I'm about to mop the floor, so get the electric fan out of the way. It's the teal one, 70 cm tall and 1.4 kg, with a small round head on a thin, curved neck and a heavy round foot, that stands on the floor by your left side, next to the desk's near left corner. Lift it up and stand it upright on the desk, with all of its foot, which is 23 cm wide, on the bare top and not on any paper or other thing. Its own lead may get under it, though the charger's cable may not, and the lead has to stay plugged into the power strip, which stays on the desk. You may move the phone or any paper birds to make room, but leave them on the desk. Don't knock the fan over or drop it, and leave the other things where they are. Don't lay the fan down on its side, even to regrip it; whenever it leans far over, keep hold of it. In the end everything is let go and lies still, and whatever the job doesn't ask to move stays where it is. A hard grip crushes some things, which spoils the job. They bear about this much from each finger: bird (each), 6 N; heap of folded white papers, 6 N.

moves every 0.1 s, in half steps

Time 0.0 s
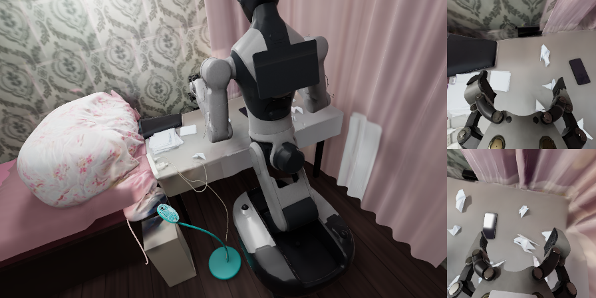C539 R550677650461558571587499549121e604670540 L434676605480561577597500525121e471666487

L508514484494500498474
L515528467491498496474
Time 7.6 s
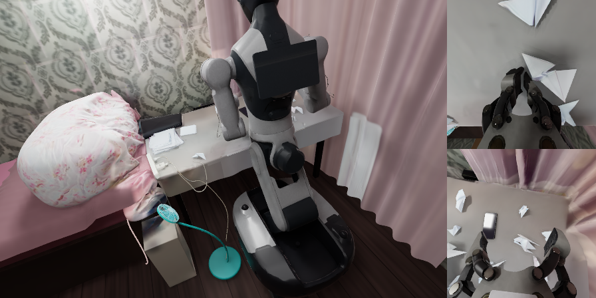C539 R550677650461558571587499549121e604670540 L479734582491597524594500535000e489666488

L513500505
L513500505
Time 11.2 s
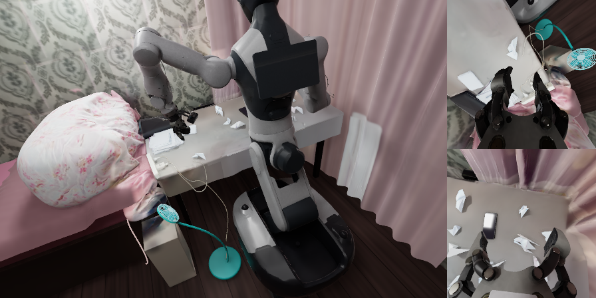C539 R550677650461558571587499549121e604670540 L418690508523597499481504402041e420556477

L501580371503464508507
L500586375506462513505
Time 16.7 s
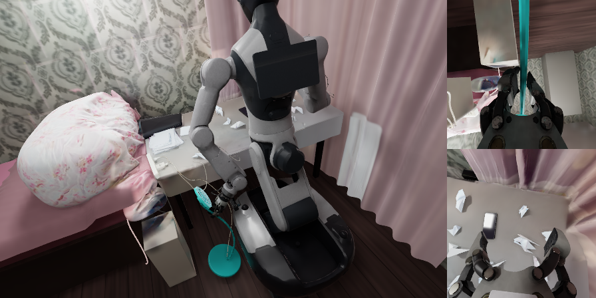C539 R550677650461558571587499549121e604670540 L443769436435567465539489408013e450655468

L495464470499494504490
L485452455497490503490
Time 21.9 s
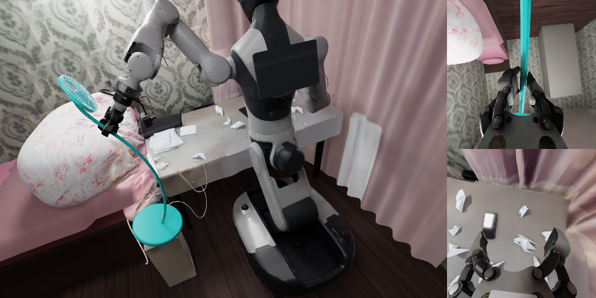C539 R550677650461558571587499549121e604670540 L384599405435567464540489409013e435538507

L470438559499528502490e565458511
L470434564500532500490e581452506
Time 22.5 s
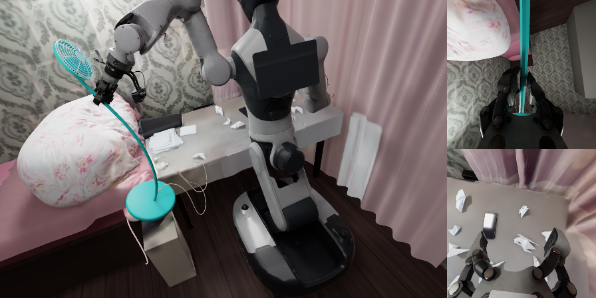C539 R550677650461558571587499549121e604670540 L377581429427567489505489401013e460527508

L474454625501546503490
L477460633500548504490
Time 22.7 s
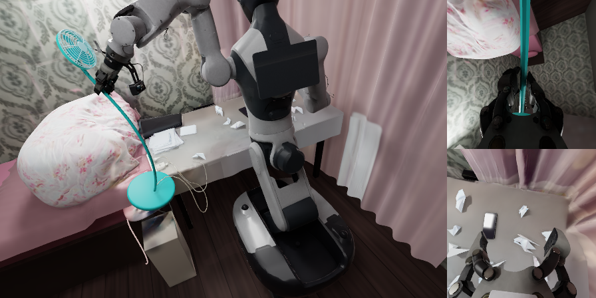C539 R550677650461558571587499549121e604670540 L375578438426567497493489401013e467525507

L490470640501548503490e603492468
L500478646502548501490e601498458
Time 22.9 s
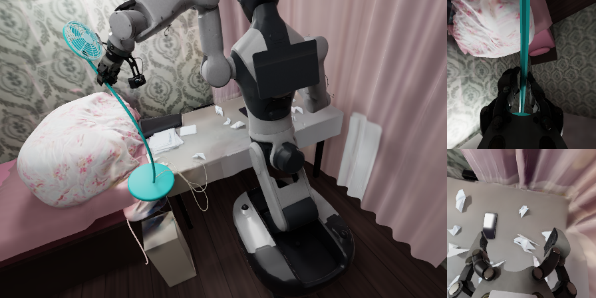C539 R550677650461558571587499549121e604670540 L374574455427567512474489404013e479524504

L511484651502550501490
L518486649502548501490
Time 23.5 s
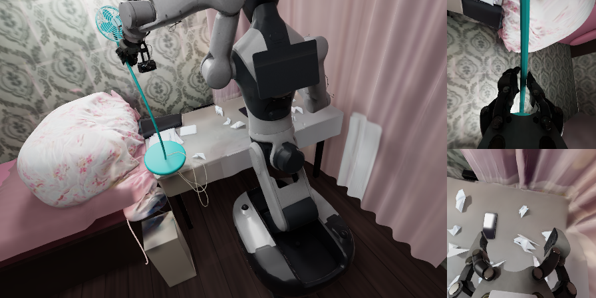C539 R550677650461558571587499549121e604670540 L385571497440567544434489426013e501528491

L567482634501546503490
L574482633502546501490e543532429
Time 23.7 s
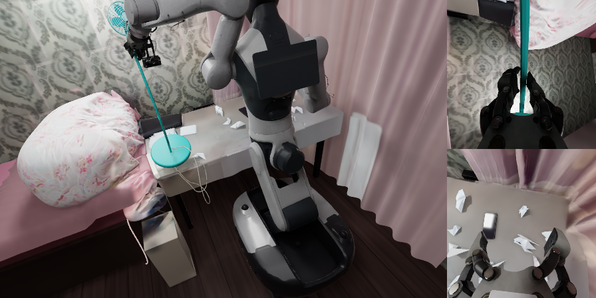C539 R550677650461558571587499549121e604670540 L392569510447567552423489437013e506530486

L584480626502546501490
L588480625501550503490
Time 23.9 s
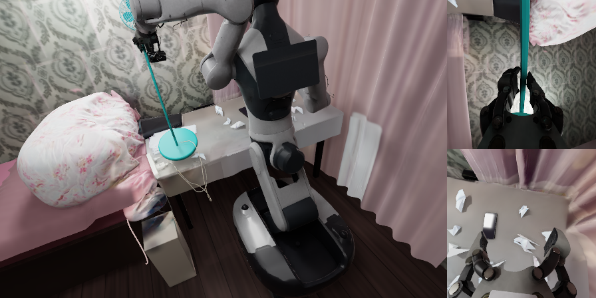C539 R550677650461558571587499549121e604670540 L401568522456567560415490449013e508533480

L593480619501552503490e501528421
L599484614502552501490e486526417
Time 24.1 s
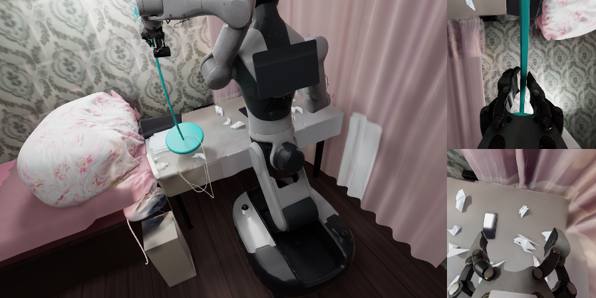C539 R550677650461558571587499549121e604670540 L410566533467567566407490464013e508535473

L599484608502552501490
L598486601501552503490
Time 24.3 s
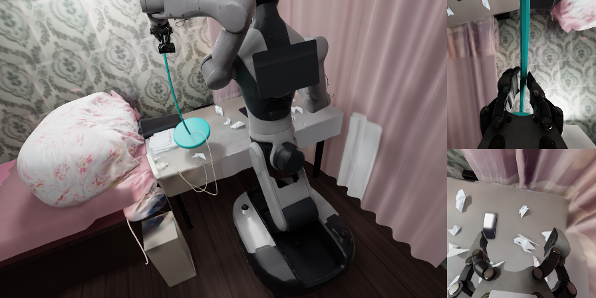C539 R550677650461558571587499549121e604670540 L419565544479567571402490481013e506537467

L590492587501550503490e448510441
L587496580501548503490e439506443
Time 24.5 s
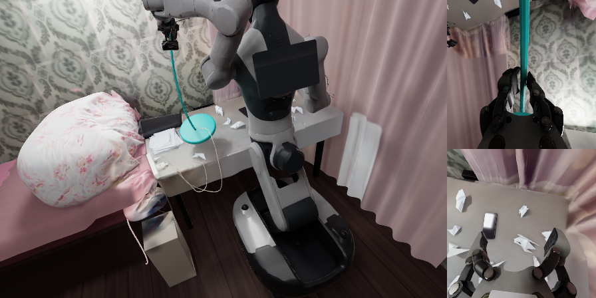C539 R550677650461558571587499549121e604670540 L426565550488567574401490493013e502537464

L580502568500544500490
L574506562500540500490
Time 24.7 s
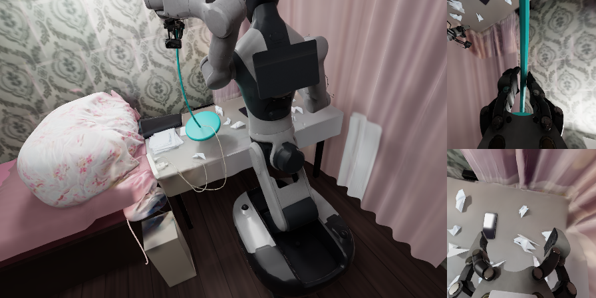C539 R550677650461558571587499549121e604670540 L434565557499567575401490508013e497537460

L565516554502534501490e432504466
L561522548501530503490e424510463
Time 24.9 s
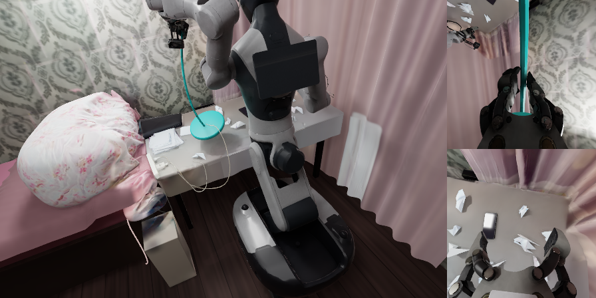C539 R550677650461558571587499549121e604670540 L441568564508567574403490520013e489537458

L555530539502528501490
L548536532502524501490
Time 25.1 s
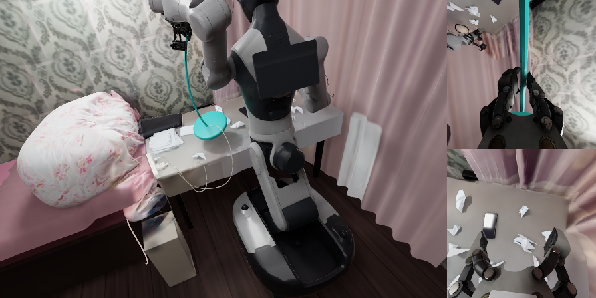C539 R550677650461558571587499549121e604670540 L445571567514567573405490528013e483538455

L536550523500518500490e427520471
L529560518499514502490e413528463
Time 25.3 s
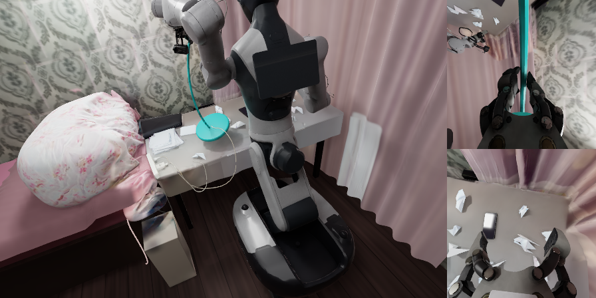C539 R550677650461558571587499549121e604670540 L447577569517567572406490532013e477539453

L528558511502512501490
L523554507504510501490
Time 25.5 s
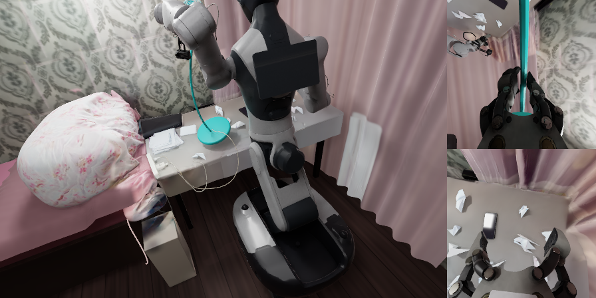C539 R550677650461558571587499549121e604670540 L449584570519567572407490534013e471541451

L514538503504506501490e451528476
L510526502e452528479
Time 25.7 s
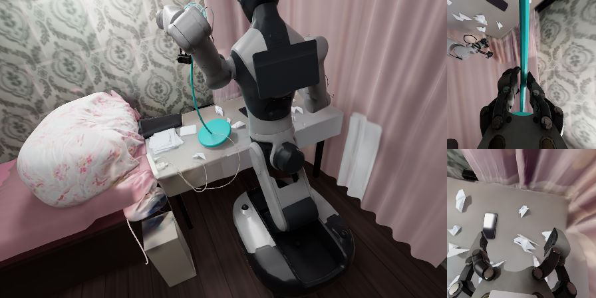C539 R550677650461558571587499549121e604670540 L449588570519567572407490535013e467543449

L512514503
L510510502
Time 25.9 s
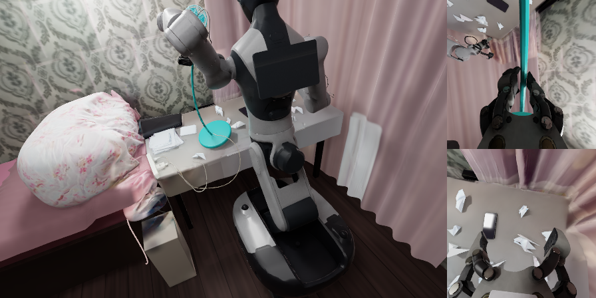C539 R550677650461558571587499549121e604670540 L450590570520567572407490535013e465544448

L508502501
L506498500e488510493
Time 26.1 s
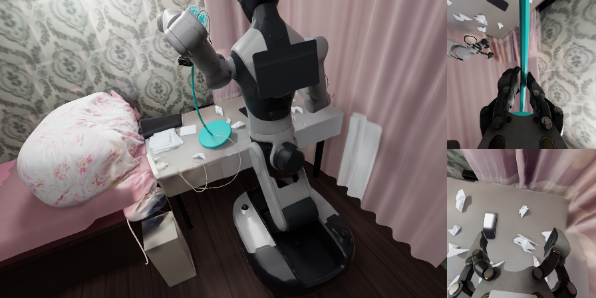C539 R550677650461558571587499549121e604670540 L450590570520566572407490535013e464545448

L506498500e487508495
L506498500
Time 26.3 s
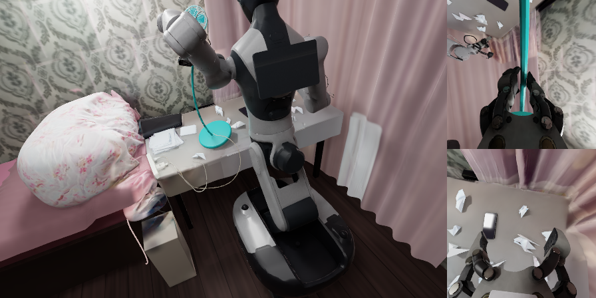C539 R550677650461558571587499549121e604670540 L450590570520566572407490535013e464545448

L506498500
L506498500
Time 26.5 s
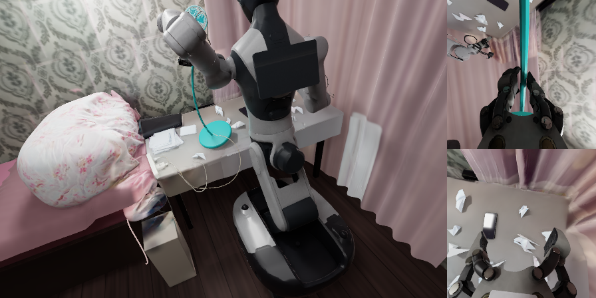C539 R550677650461558571587499549121e604670540 L450590570520566572407490535013e463545448

L506498500
hold
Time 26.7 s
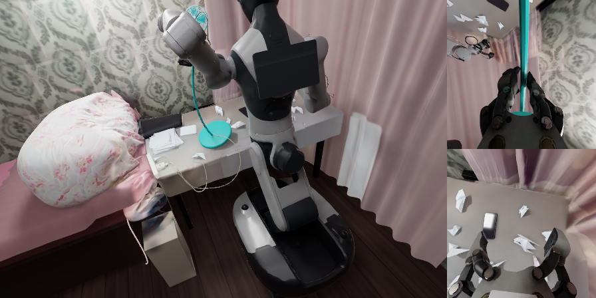C539 R550677650461558571587499549121e604670540 L450590570520567572407489536013e463546447

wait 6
L500504500
L500508500
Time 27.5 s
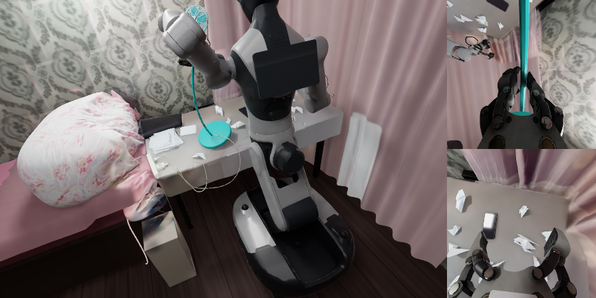C539 R550677650461558571587499549121e604670540 L451590570520566572408488536013e463546447

L505510509498500499490
L511510515496500500490
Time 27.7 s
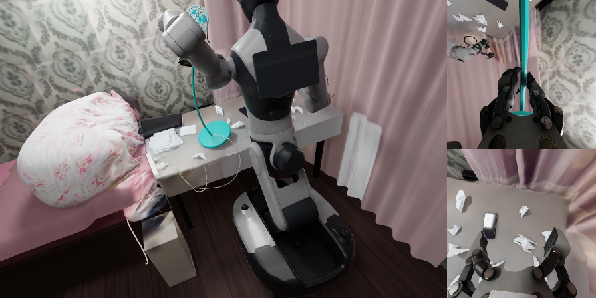C539 R550677650461558571587499549121e604670540 L451590572520566572407488536013e463545448

L525516529491500505490
L534520544489500506490e489460549
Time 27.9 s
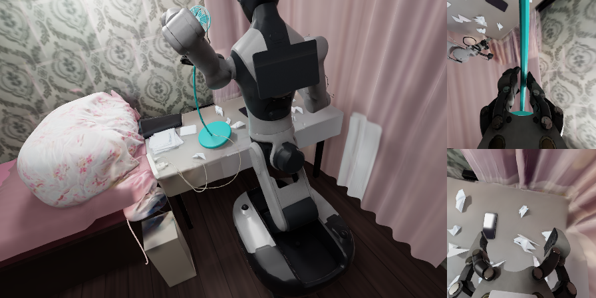C539 R550677650461558571587499549121e604670540 L453591574519568571407488536013e462543450

L546526557486502509490e489448571
L552532564483502510490
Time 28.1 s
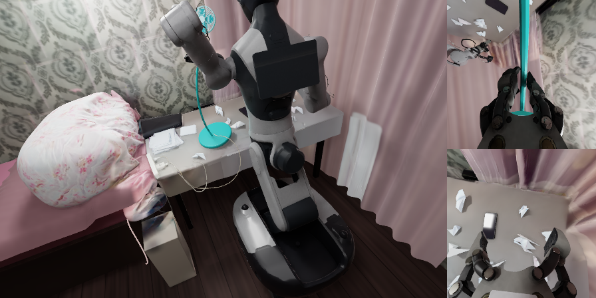C539 R550677650461558571587499549121e604670540 L458594581516572568408486536013e462537459

L557536568483502510490
L555538567483502510490
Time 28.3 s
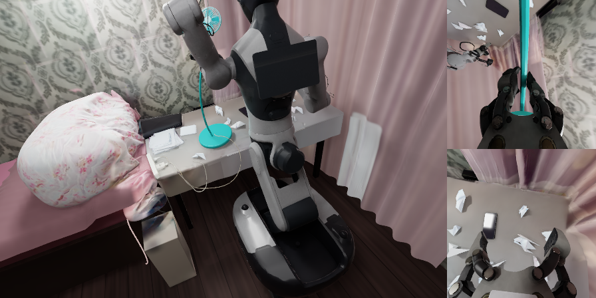C539 R550677650461558571587499549121e604670540 L463597588513576564408485537013e464531469

L549538560483502510490
L545538554484502509490
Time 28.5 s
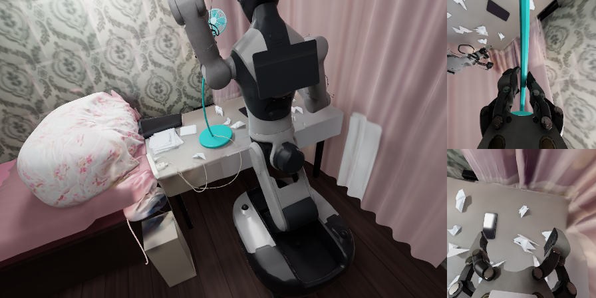C539 R550677650461558571587499549121e604670540 L467599593511578561409484537013e466528476

L535534546486502507490
L530530538489502506490
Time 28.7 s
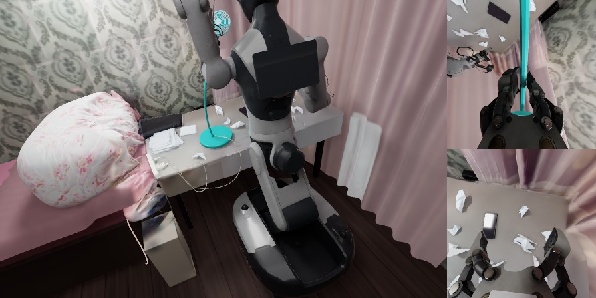C539 R550677650461558571587499549121e604670540 L471602598509581558409483539013e468525484

L518524524491500505490
L512518513494500504490e499496530
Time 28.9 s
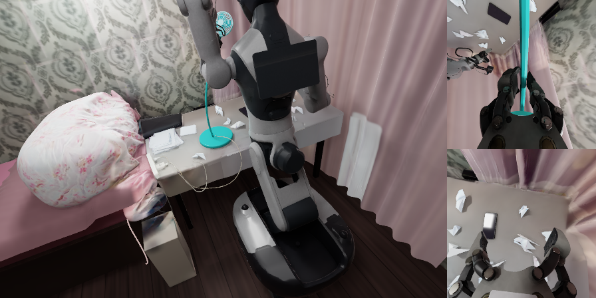C539 R550677650461558571587499549121e604670540 L474604601508582556410482539013e470524489

L503512503495500502529e492500514
L500510496496502500529
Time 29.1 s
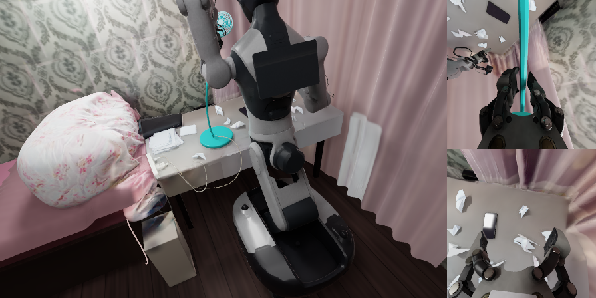C539 R550677650461558571587499549121e604670540 L474604603507582556410482539017e469524491

L497512492496500500524
L496516490495500502507
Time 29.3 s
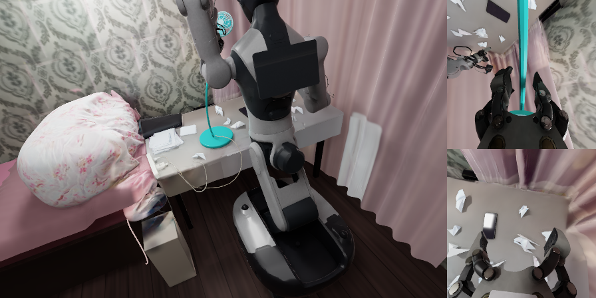C539 R550677650461558571587499549121e604670540 L475603603508582557410482539040e469524490

L496518490
L496518490495500502500
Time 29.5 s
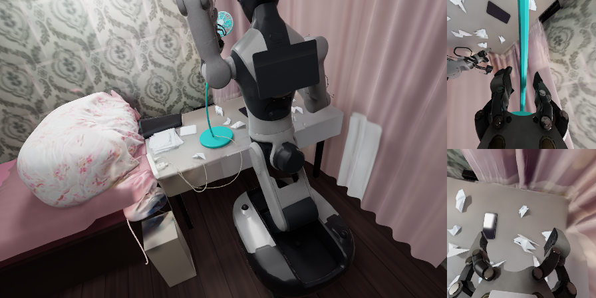C539 R550677650461558571587499549121e604670540 L475604603508582556410482539041e469524491

L495512491
L496508494
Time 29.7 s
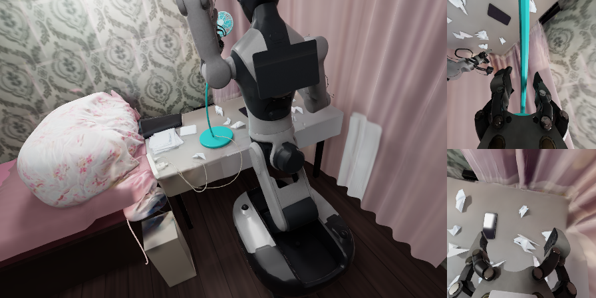C539 R550677650461558571587499549121e604670540 L474605602507583555410482539041e469524491

L497504497
hold
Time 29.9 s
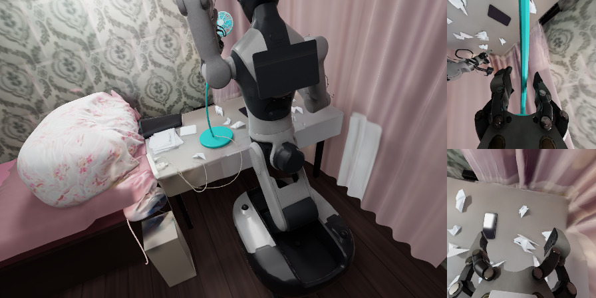C539 R550677650461558571587499549121e604670540 L474605602507583555410482539041e469524491

hold
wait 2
L496482483498500499519
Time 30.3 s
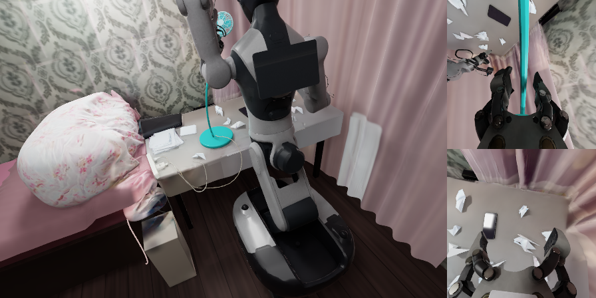C539 R550677650461558571587499549121e604670540 L474605601507584554410482540044e469524490

L492462465498500499519
L485436440503500499528
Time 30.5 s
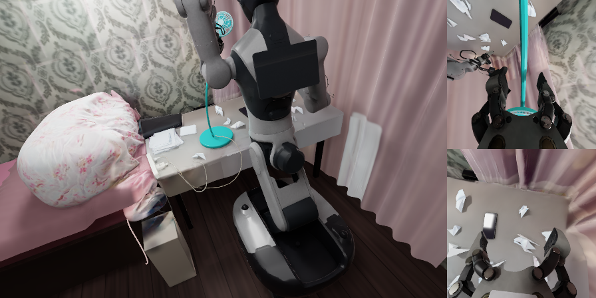C539 R550677650461558571587499549121e604670540 L473601596507584553410482540061e468525484

L479428418504500500518
L480440430504500500526
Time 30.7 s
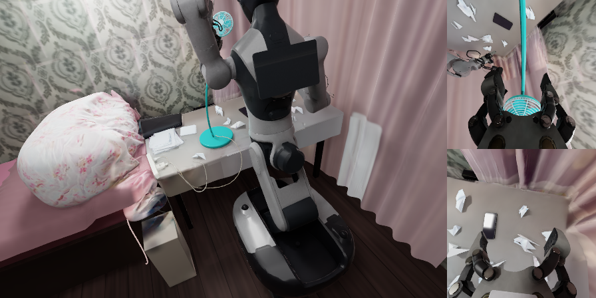C539 R550677650461558571587499549121e604670540 L470594588507584554410482540077e467528475

L485460447503500499517
L493482474501500498510
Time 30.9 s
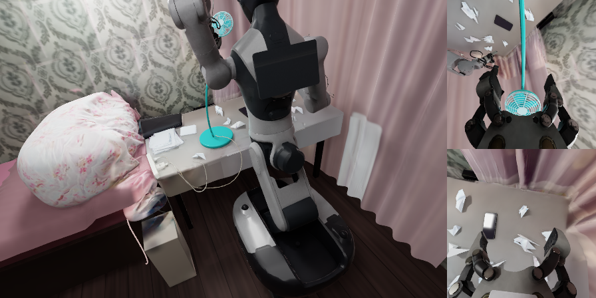C539 R550677650461558571587499549121e604670540 L469591584507584554410482540089e467530469

L498492493e488508487
Le489504496
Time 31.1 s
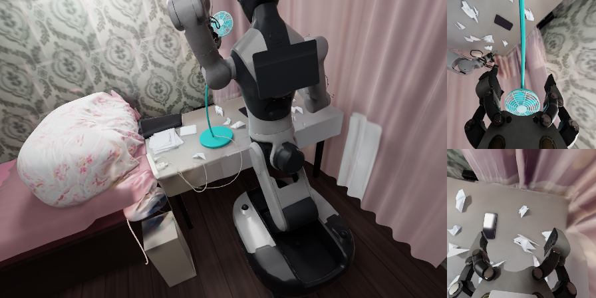C539 R550677650461558571587499549121e604670540 L468591583507584554410482539090e466531468

hold
hold
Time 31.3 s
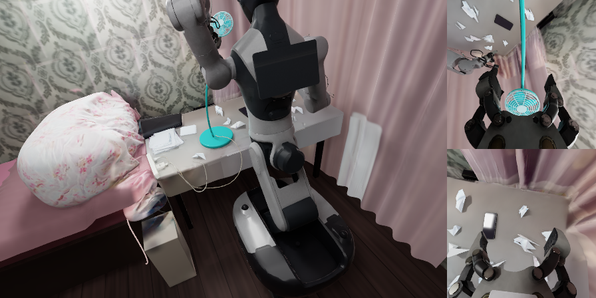C539 R550677650461558571587499549121e604670540 L469591583507584554410482540090e465531468

hold
hold
